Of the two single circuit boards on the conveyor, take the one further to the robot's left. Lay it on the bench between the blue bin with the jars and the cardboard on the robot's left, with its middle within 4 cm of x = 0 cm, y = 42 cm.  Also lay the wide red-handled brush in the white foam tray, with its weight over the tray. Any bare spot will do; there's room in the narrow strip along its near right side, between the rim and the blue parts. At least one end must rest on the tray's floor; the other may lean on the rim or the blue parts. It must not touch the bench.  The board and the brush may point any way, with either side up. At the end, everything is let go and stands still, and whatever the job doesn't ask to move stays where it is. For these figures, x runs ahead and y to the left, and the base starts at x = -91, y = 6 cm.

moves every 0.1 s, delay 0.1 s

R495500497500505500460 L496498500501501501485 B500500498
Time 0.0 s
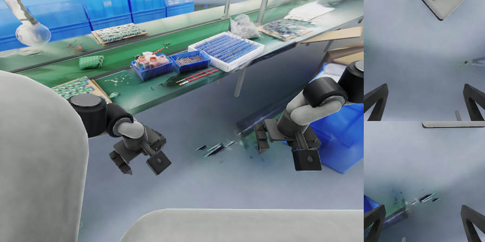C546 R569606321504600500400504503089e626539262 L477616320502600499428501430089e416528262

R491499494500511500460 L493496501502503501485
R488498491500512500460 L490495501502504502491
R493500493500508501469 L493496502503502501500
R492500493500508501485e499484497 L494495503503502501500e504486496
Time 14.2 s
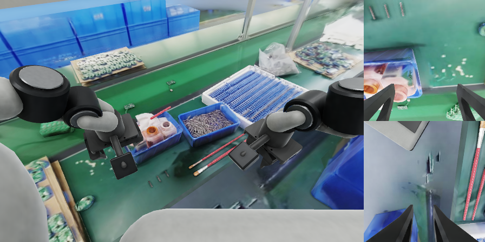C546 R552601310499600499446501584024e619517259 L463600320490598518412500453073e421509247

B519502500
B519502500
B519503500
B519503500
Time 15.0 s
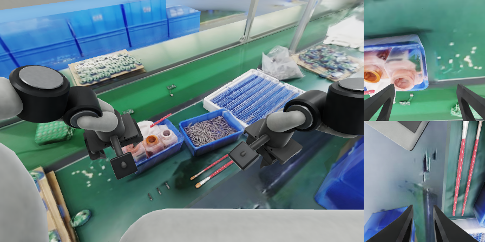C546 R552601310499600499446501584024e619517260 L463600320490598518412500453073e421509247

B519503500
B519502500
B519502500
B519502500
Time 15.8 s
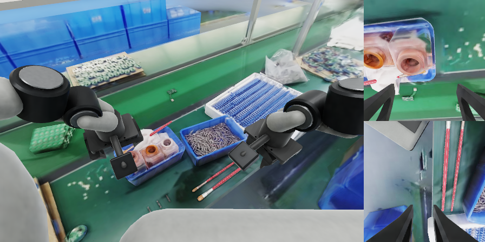C546 R552601310499600499446501584024e619517259 L463600320490598518412500453073e421509247

hold
hold
hold
L498500503e500500502
L494501511501502502500e499502507
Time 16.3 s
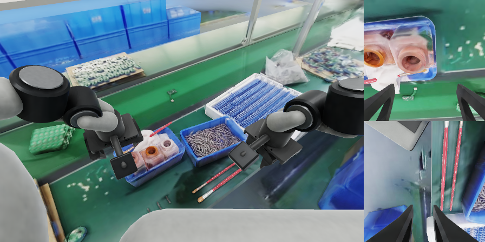C546 R552601310499600499446501584024e619517260 L463600320490598518412500453073e421509248

L488501524503503504500e499505515
L484502536504504505500e499507523
L481504544504505506500e500511529
L482502554505506506500e501514535
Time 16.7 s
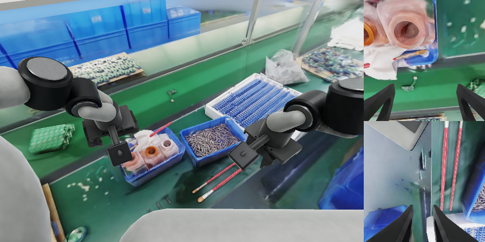C546 R552601310499600499446501584024e619517260 L457600331485596523410496456073e421511254

L484502560505506506500e503518539
L486503563505505505500e505521542
L489503565505504504500e508524543
L492505564504503502500e511527543
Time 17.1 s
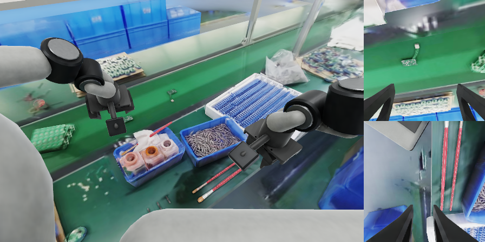C546 R552601310499600499446501584024e619517260 L449599357478592532408492461073e422518269

L495508561503501501500e514530542
L497513554501500499500e517532540
L499519545499499497500e520533537
L501526536498497496500e522532533
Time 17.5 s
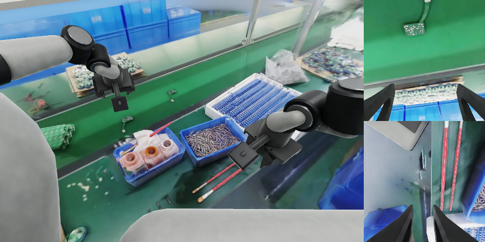C546 R552601310499600499446501584024e619517259 L445601384477590537409493460073e429530286

L504533526496496494500e523532530
L508538516493496493500e524531526
L509540507492496493500e524528522
L511541500492497493500e522524518
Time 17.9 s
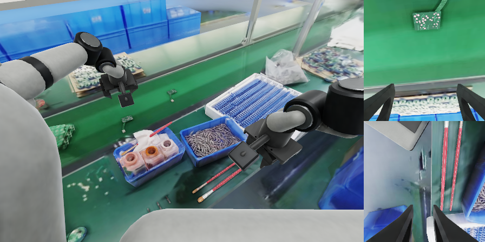C546 R552601310499600499446501584024e619517259 L445611392481593531411497454073e437540296

L512540494491497493500e520521514
L512534492492497493500e517518511
L511526492494498495500e512513507
L507517494496500497500e507507504
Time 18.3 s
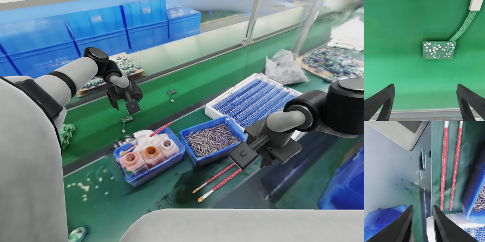C546 R552601310499600499446501584024e619517260 L449624391488597521413500450073e444548301

L502508496e503503502
L501502499
hold
hold
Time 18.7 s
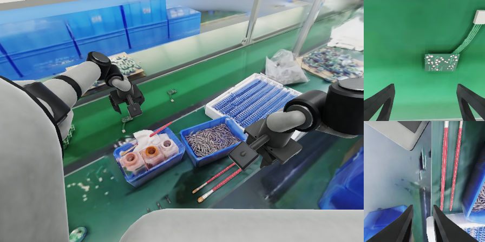C546 R552601310499600499446501584024e619517260 L450627390489598518413500450073e446550302

hold
hold
hold
hold
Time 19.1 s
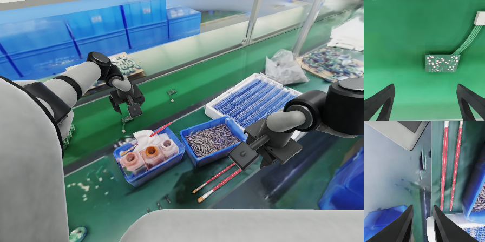C546 R552601310499600499446501584024e618518262 L450628390490598518413500450073e446550302

hold
R498508504e499505508
R494530512e497521526
R487556520500499499500e492540544
R477574514498497500500e486555552
R469570507498496501500e482555545
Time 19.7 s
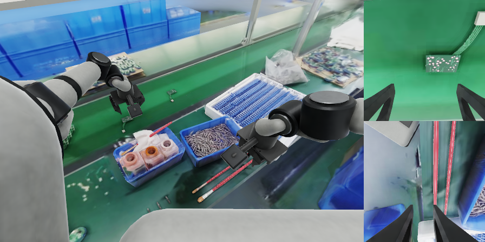C546 R550614317501600501446500584024e617525269 L450628390490598518413500451073e446550302

R473548501499497502500e485540529
R485521499e492519512
R495506498
hold
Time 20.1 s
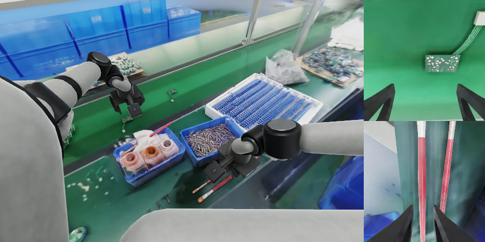C546 R542630318500600500443500582024e612539280 L450628390490598518413500451073e446550302

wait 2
R501502500 L497503497
R502504500 L495505494
R501503500 L496506494
R502504500 L495506493
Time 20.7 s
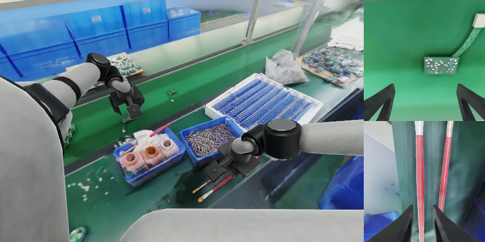C546 R543630319500600501444499583024e612539280 L449629388490598518413500451073e445550301

R501505499 L497505495500499500500
R502506499 L497505495
R501506499 L496505495
R501505499 L497505494
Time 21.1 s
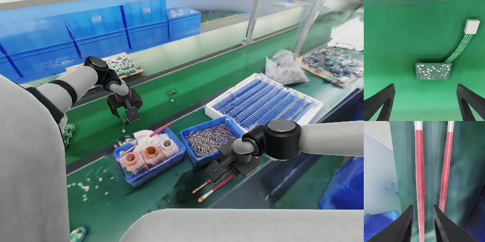C546 R544632319500600501444499583024e612540280 L448630387490598518413500450073e443551300

R501505498 L497505495
R500504498 L497505496
R500504498 L498503497
R500504498e497498503 L500503498
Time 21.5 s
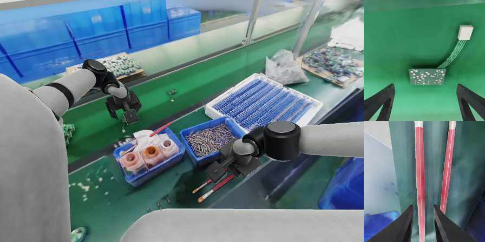C546 R544632319500600501444499583024e612540280 L447632385490598518413500450073e441551299

R500505498e497498503 L500504499
R500505498 L501506500
R499501502 L501505500
R499502500 L500505499
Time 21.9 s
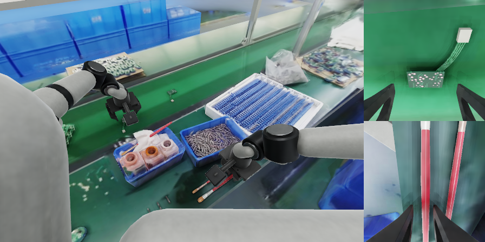C546 R544635318500600500444500583024e612540281 L446633385490598518413500450073e441552298

R499504500 L501505499
R499505500 L500506499
R499504500 L500506499
R498504500 L501505500501499500488
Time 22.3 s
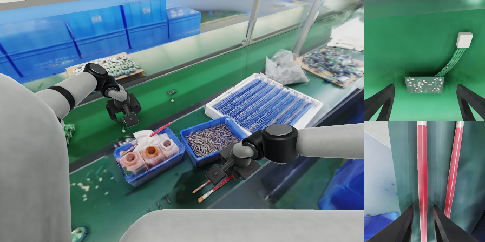C546 R544635319500600500444500583024e611540281 L446635385490598518413500451073e441552298

R499506499 L501504501501499500488
R499506498 L500504500500499500493
R499506498 L500504500
R499506498 L502502501
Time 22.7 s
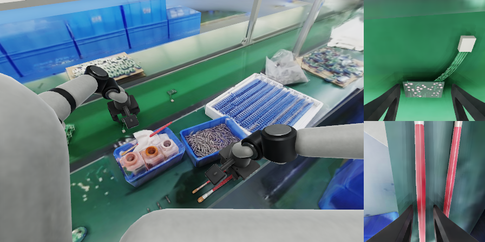C546 R544636319500600501444499583024e611541281 L446636385489598518414500450060e442553299

R499505498
R500505498
R500506498
R500506498
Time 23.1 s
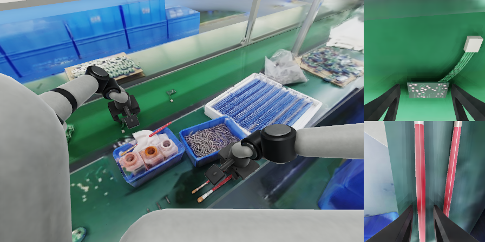C546 R544636320500600501444499583024e611541281 L446636385489598518414500450060e442553299

R500506498
R501506498
R501506498
R500506498
R501506498
R501505498
R500506498
R501506498
R500504498
R500501498
R500502498498500500495 L500500499500500500495
R501502497498500500495 L500500499500500501495
R501502497499500500491 L498500500500500501491
R500502498499500500491 L499500500500500500491
R500502499499500500492 L500500500500500500491
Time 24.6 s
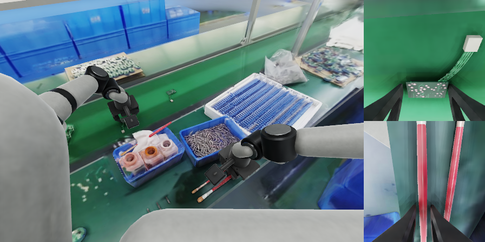C546 R544636319500600500444500583015e611541281 L446636385489598518414500449051e442553299

R500502498499500500494 L501499500500500500491
R500502498500500500495 L500499500500500500491
R499502499500500500495 L499500500500500500491
R499502499500500500495 L499500500500500500495
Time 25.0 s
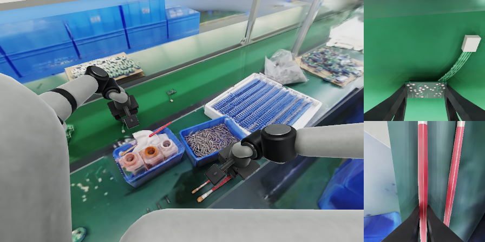C546 R544636319500600500444500583008e611541281 L446636385489598518414500449043e442553299

R499502499500500500495 L500499501500500500495
R499499499500500500506 L501497500500500500495
R499497499 L501494500500500500506
R499491499 L499492500
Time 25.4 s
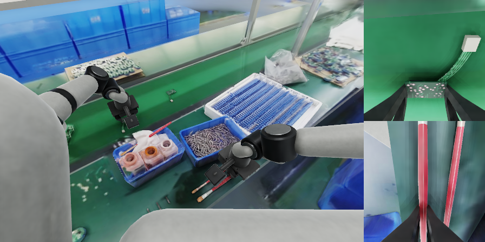C546 R544636319500600500444500583008e611540281 L447636385490598518414501449043e442553298

R500486499 L499489501
R499486499 L496490501
R502486501 L495489502
R502485500 L496487503
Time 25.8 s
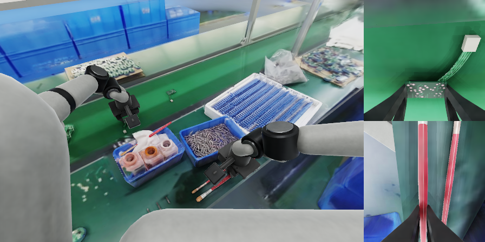C546 R544632318500600499443501582008e612538281 L448635384491598517414501449043e441553298

R500481501 L497486502
R501481501 L497486502
R502484501 L496488502
R502484500 L496487502
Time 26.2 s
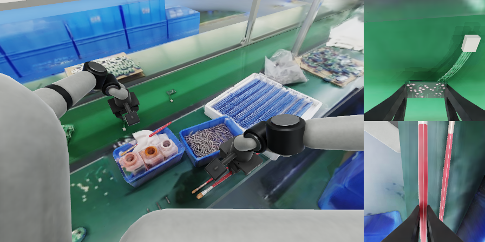C546 R543627318500600499443500582008e612535280 L448632384491598517414501449043e440551298

R501483500 L497487501
R500481501e499481497 L496486501
R501481501e498480497 L496486502
R501483502 L496488502
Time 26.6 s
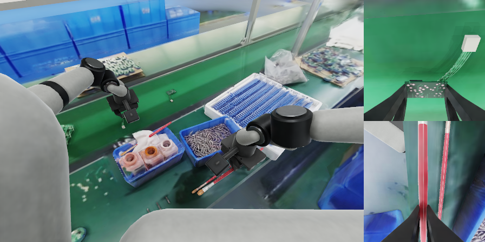C546 R544620318500600499444501583008e612531279 L448628384491598517414501450043e439549297

R500491501 L497491502
R499496498 L497494501
R499498498 L497496500
R499497499 L497496500
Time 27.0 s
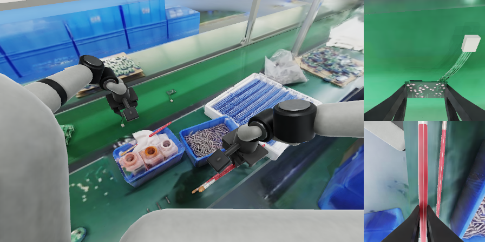C546 R544619319500600500444501583008e612528278 L448627384491598517414501449043e439549297

R499497499 L498496501
R500498499 L497496501
R500498499 L498496501
L499497501
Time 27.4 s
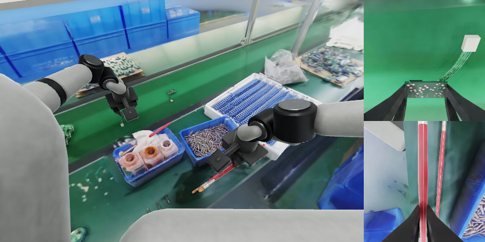C546 R544618319500600500444500583008e612528278 L447627385490598518414500449043e439548297

hold
hold
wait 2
L498499499501501501500e498499498
L493497497502501502500e493496494
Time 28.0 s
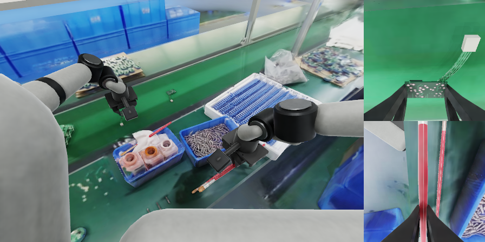C546 R544618319500600500444500583008e612528278 L447626385490598518414500450043e438548296

L486494493503502504500e486491489
L480492488504503506500e480486482
L478493479505504506500e476481476
L478497468504504506500e473477470
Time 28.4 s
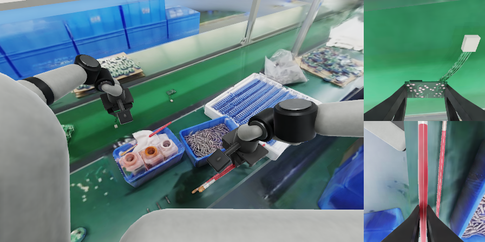C546 R544618319500600500444500583008e612528278 L442625381483596522412495453043e433544291

L478501455502503505500e473473464
L481503445501502502500e475471460
L487505435499501499500e478469457
L492506428498499498500e483469455
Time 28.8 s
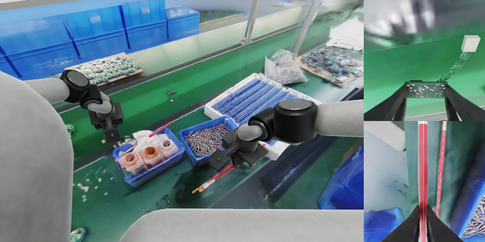C546 R544618319500600500444500583008e612528278 L435627358479595524410491457043e422533276

L499505426498498496500e487469455
L506502429498496493500e492471457
L509498437498494492500e496474461
L511497446498494493500e499479467
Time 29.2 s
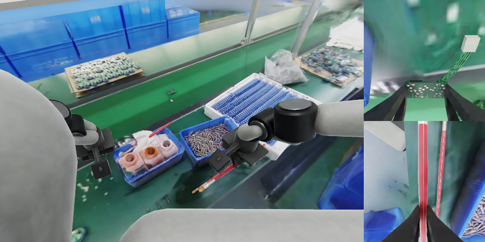C546 R544618319500600500444500583008e612528278 L437629329485597519412495453043e418522260

L511497461499495494500e500485475
L507495480501497496500e501490484
L503498493e500496493
L502499498
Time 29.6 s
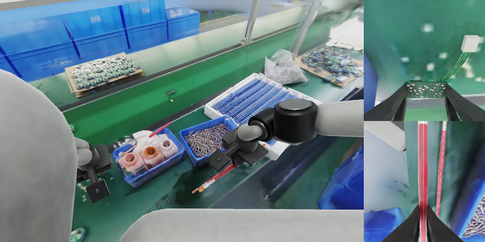C546 R544618319500600500444500583008e612528278 L440628318489598517414499449043e418518253

L502499501
L502499502
L501500502
L501500502
hold
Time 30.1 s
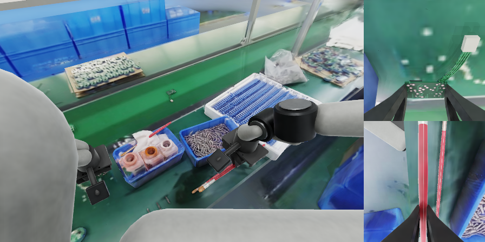C546 R544618319500600500444500583008e612528278 L440628317489598517414499449043e418517252

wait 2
R500500503e500500500
R502500511501499500500e500501501
R504499524503497500500e499503503
R508499538505497500500e499504505
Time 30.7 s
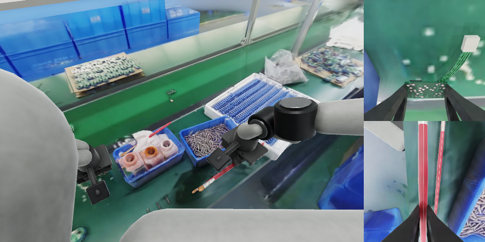C546 R544617323500600501442499581008e612528279 L441628318490598518414500449043e418517252

R511499546506496499500e498506507
R513499551506496499500e497509509
R518496557507496498500e496510510
R523494560507496498500e496511511
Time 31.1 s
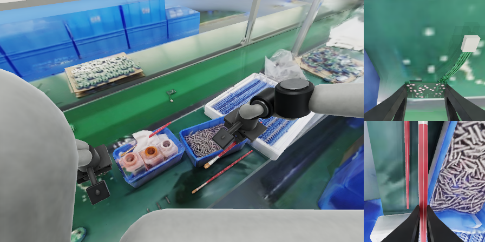C546 R549615341501599510437493578008e611530281 L441628318490598518414500449043e418517252

R529493561506496497500e496512511
R535492559505496497500e495513512
R541492555503497497500e495513512
R546493549502498496500e495514511
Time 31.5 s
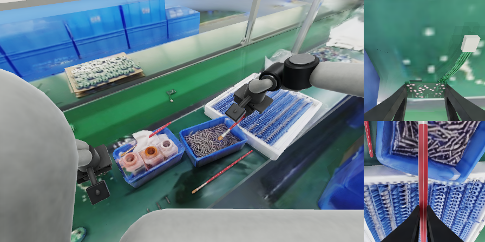C546 R564609369504598520431488572008e610534285 L441628318490598518414500449043e418517252

R551496541500499496500e495515511
R553500531e495515510
R556505521497501499500e495515509
R557510511495502499500e496515508
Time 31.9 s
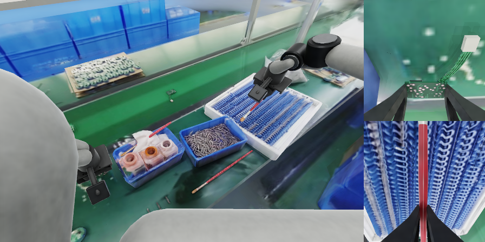C546 R586605383507598521430490571008e608539289 L441628318490598518414500449043e418517252

R553515501493501500500e495515508
R548519493492501501500e495515507
R542523486492501502500e496514505
R536525481492501503500e496513504
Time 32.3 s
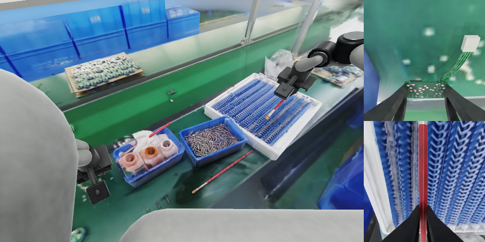C546 R606609382507599512431496572008e607543292 L441628318490598518414500449043e418517252

R529525478492501504500e496512504
R523524478492501504500e496511504
R516521480493501504500e496509503
R509518484495501503500e497507502
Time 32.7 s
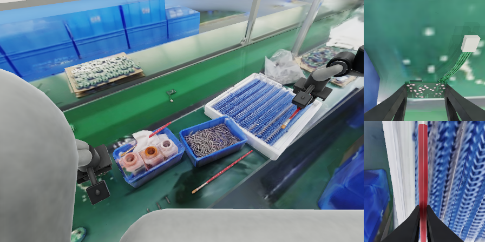C546 R617616375502600503432499573008e606546293 L441628318490598518414500449043e418517252

R504513490497500502500e498505501
R502507495e499504501
R500505498
R499505498
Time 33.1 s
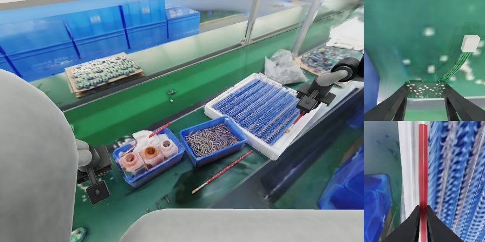C546 R618618373500600501432499573008e605547293 L441628318490598518414500449043e418517252

R500505498
R500504498
R499504498
R499504498
R500503498
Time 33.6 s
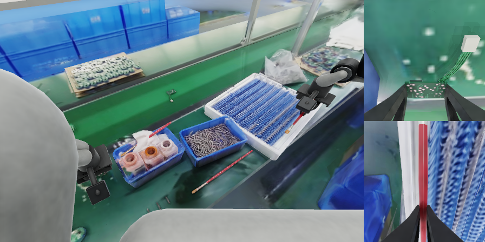C546 R618619372500600501432499573008e605548293 L441628318490598518414500449043e418517252

hold
hold
hold
hold
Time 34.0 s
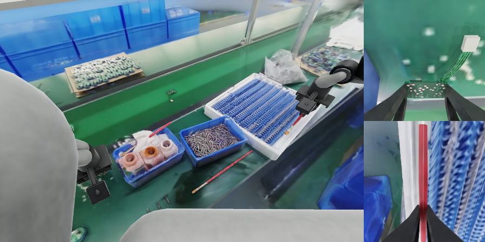C546 R617619372500600500432500573008e605548293 L441628318490598518414500449043e418518252

R500503500 L500502500
R501505499500502500500 L500505500
R502506498 L500506500
R501505499 L500506500
R502504500500501500500 L500506501
R503505499 L500507501
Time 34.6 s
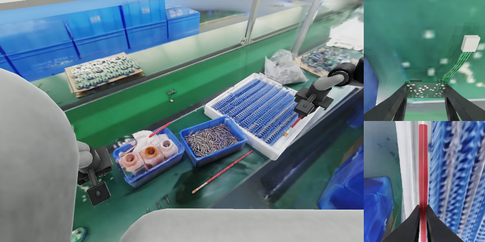C546 R618622371501600499433501574008e606549292 L441630318490598518414501449043e417518253

R502504500501502500500 L498506500
R500505500 L499505500
R500505499 L499506500
R502504500 L499507500
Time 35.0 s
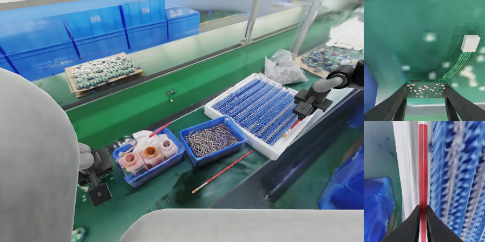C546 R618624371500600500434500575008e606550292 L441631318490598518414500449043e417519253

R502503500 L499506500
R501503501 L499506500
R500505501 L499506500
R499506500 L499507499
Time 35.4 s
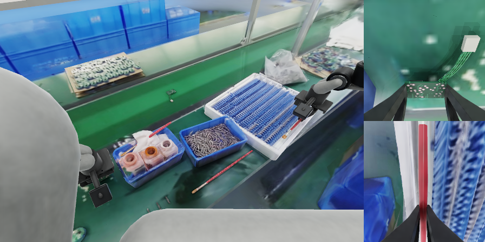C546 R619625371501600500435501576008e606551292 L441633318490598518414500449043e417520254

R499506500 L499507499
R500505500 L499507499
R499503501 L499505499
R500501500 L499504499
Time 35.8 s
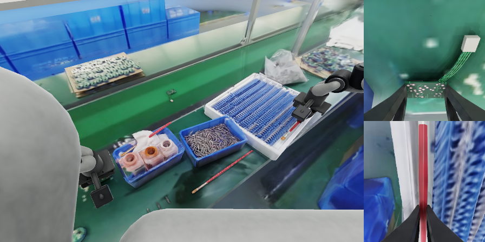C546 R618627371501600500434501576008e605552293 L441635318490598518414501449043e417521255

L499502499
L499502499
L499502500
hold
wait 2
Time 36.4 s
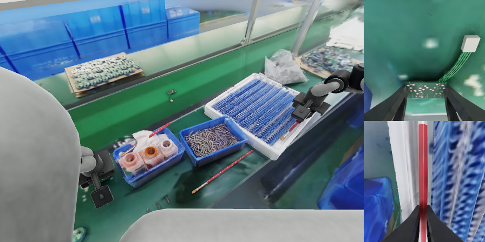C546 R618627371500600500434500575008e605552293 L441636318490598518414500449043e417522256

hold
R500500500499500500514 L500500499500500500518
R500500500499500500507 L500500500500500500518
L500500500500500500513
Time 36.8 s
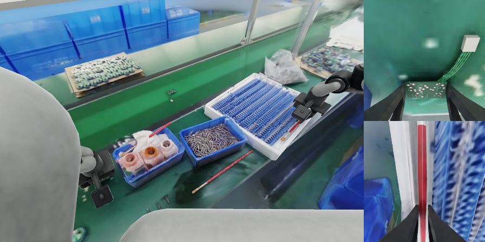C546 R618627371500600501435499576012e604552293 L441636318490598518414500449053e417522256

hold
hold
hold
hold
